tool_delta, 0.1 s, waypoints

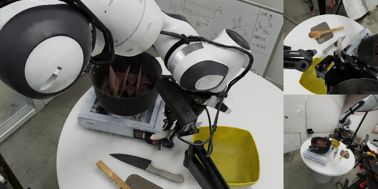R 77 755 544, -39 92 -6, -47 -14 87, 18. Camera 941, 0 74 67, 100 0 0

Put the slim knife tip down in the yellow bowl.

R431465486491504549482
